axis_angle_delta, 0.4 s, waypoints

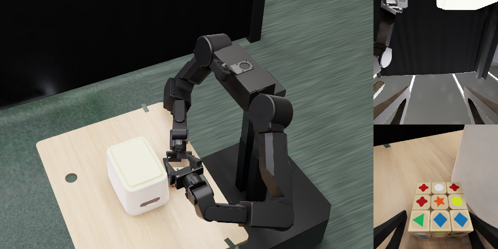R 411 50 29, 44 79 -43, 87 -49 -1, 81. L 477 176 288, -1 -100 0, 100 -1 0, 75. Base. Camera 1049 1300 1799, -33 -61 -73, -88 47 0

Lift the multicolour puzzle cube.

right position: 0.1 0.1 0.2; rotation: 0.39 -0.82 0.42 0.9; gripper: 4.2
left position: 0.0 0.0 0.0; gripper: 7.6
base: 0.0 0.0 0.0
